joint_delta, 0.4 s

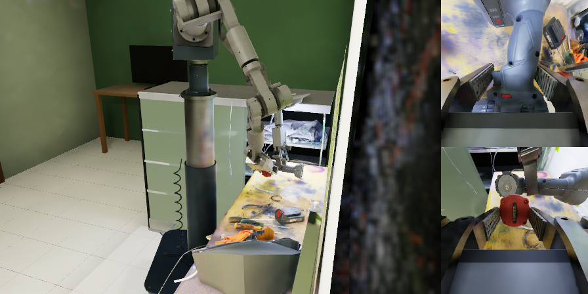R joints -68 77 4 -67 66 -16 -27, 314 -85 128, 27 76 -59, 94 -33 0, 49. L joints 43 94 -5 -60 -55 25 -51, 391 -2 104, 6 -53 -84, -46 -77 45, 63. Torso joints 309. Base. Camera 203 -1498 757, -7 94 -34, 100 7 0

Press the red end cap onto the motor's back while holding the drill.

R505505478514476456538456 L507503486499514504478459
